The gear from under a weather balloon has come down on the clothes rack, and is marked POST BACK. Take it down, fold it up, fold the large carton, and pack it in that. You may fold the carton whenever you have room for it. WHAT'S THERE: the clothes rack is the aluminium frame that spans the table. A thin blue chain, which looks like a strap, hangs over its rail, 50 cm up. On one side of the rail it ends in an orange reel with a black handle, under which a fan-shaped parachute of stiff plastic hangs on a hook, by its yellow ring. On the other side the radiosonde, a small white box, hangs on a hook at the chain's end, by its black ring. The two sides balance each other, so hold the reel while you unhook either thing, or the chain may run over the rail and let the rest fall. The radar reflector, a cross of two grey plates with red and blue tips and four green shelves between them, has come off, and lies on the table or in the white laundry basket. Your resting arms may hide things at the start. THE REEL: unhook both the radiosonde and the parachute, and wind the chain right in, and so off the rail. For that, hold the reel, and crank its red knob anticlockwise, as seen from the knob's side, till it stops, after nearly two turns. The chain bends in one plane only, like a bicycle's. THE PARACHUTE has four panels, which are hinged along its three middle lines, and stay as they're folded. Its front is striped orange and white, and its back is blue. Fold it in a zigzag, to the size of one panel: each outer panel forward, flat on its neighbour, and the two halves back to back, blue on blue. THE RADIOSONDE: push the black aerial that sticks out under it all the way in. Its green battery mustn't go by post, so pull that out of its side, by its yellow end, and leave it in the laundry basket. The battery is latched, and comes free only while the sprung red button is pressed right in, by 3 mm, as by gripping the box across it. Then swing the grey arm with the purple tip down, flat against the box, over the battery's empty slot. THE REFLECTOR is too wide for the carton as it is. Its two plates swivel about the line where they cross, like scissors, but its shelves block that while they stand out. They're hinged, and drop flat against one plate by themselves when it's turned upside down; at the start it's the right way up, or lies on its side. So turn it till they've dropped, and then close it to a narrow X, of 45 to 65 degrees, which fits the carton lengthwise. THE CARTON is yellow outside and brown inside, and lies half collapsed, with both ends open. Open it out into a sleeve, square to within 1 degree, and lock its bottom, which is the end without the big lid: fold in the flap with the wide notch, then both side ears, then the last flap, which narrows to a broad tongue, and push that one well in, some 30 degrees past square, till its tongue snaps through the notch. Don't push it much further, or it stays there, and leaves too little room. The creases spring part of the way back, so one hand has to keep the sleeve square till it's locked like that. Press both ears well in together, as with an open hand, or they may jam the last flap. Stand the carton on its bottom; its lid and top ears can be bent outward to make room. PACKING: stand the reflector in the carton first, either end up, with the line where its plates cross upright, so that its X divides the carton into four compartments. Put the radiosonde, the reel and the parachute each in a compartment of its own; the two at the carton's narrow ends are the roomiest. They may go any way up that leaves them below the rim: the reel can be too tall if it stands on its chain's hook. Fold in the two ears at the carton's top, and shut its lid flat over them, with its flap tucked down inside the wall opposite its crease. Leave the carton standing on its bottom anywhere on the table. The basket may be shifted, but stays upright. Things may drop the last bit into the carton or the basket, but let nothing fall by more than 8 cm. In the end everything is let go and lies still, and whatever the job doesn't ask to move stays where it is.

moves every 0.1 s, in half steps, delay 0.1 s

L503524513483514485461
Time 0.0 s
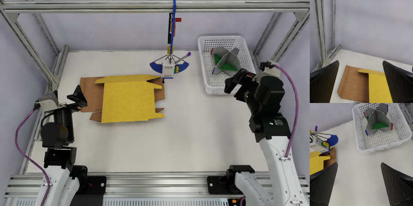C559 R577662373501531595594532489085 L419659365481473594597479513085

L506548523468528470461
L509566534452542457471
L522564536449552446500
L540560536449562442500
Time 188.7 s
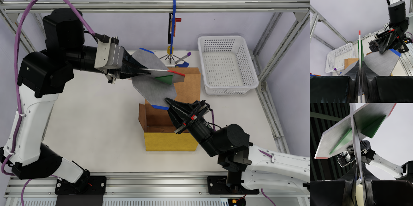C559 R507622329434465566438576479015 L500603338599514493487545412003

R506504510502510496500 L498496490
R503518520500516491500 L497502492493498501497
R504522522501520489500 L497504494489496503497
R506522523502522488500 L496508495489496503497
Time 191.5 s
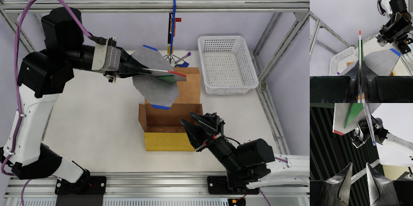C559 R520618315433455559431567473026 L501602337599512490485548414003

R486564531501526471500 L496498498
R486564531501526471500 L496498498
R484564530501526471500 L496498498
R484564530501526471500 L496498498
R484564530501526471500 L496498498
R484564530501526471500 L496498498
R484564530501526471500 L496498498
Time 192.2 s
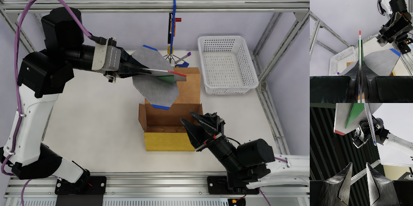C559 R520619315434455560430567473026 L501602337599512490485548414003

R487558529500526473500 L496498498
R493542526500522478500 L496498498
R496526521499518484500 L496498498
R496520516500512487500 L496498498
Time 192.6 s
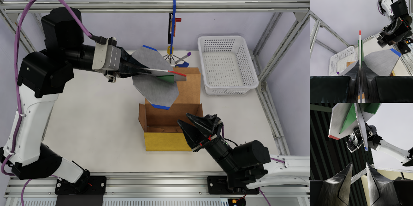C559 R518624317434459563434572477026 L500602337599513491486548413003

R497518514499512488500 L496498498
R496518512499510488500 L497498496
R498516512500510491500 L497496496
R496516512500510491500 L497496496
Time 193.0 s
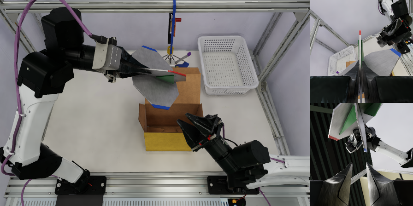C559 R518624317435460564434572478026 L500603337599513491486547413003

R498514512500510491500 L497496496
R498514512500510491500 L497496496
R496514512500508491500 L497496496
R498514512500508491500 L499496497
R514516543510510472500 L499496497
R529518574522512453500 L499496497
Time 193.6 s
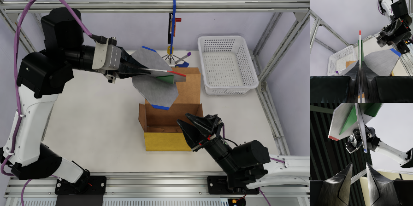C559 R518625318434461564435573479026 L500603337599513491486546412003

R551524601527512440500 L499496497
R554522591525500434500 L499496497
R540544570517484432500 L499496497
R534556560513474435500 L499496497
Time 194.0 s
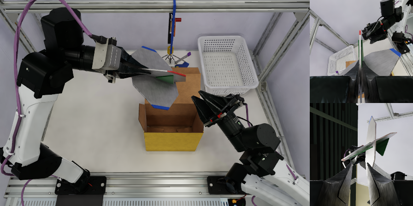C559 R531626338441466574453588502026 L500603337599513491486546412003

R536552557512472441500 L501500498500498500497
R544540559518472448500 L504502502499496502497
R552522552529474452500 L517520511488482505497
R559506551542478454500 L530540520478470511497
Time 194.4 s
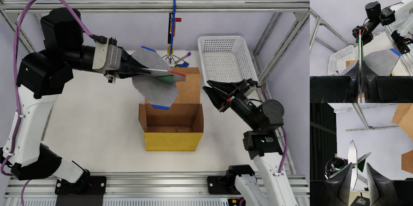C559 R542638355433486573477597497026 L500603337599513493487546412003

R565502554546482454500 L544562532467456517497
R571506559549486453500 L550568546463444519497
R575514564547488452500 L555574563459434522497
R580520568544490451500 L555576571458428521497
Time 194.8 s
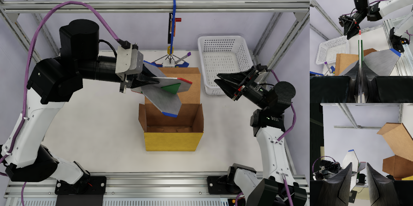C559 R554645367426493567493600504026 L506612337597523505497530405003

R582518576542494450500 L557580577455426522497
R587510579545496449500 L560590580453424525497
R561502556535498462500 L556592574455428526497
R535504532522500475500 L547584565459432524497
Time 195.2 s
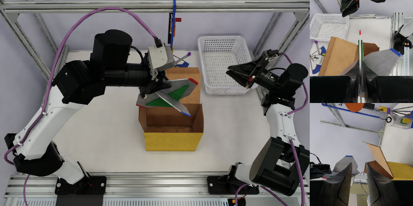C559 R567649380422498563512597518026 L515625343588540526523511403003

R512502508514502487500 L531578550468446522497
R504492502510502489500 L518576539476460521497
R504488505509504491500 L507552526485474515497
R505486507508506493500 L504528518492484507497
